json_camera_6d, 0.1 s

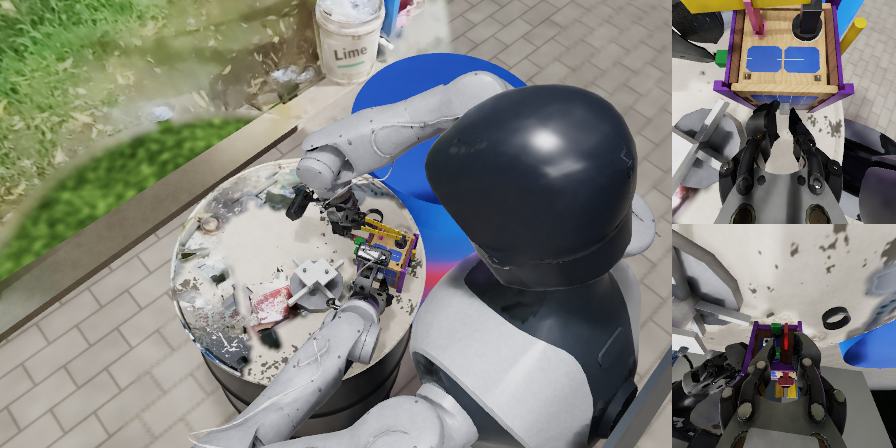R 35 18 1292, 24 59 77, 37 -79 48, 23. L 93 127 1255, 27 -32 91, 94 30 -18, 11. Camera 1192, 0 -52 -86
{"right": {"position": [0.035, 0.018, 1.292], "rotation": [-0.897, -0.174, 0.407, 0.374, -0.791, 0.485], "gripper": 0.023}, "left": {"position": [0.093, 0.127, 1.255], "rotation": [0.214, -0.898, -0.384, 0.938, 0.298, -0.176], "gripper": 0.011}}

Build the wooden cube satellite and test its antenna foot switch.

{"right": {"position": [0.041, 0.026, 1.304], "rotation": [-0.895, -0.175, 0.410, 0.375, -0.793, 0.481], "gripper": 0.024}, "left": {"position": [0.093, 0.127, 1.255], "rotation": [0.214, -0.898, -0.384, 0.938, 0.298, -0.176], "gripper": 0.000}}
